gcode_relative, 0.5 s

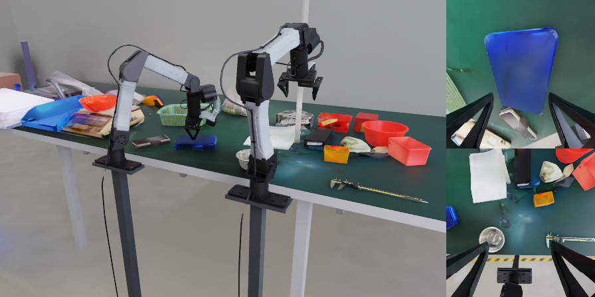R 273 -352 299, 45 3 -89, 2 -100 -2, 98. L 311 129 80, 24 14 -96, -89 -36 -28, 89. Camera -938 -675 559, 83 44 -36, 46 -89 -1

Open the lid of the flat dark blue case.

T2 G91 G1 X-34.9 Y-16.3 Z-20.5 A4.4 B-10.1 C-0.3 S69.5
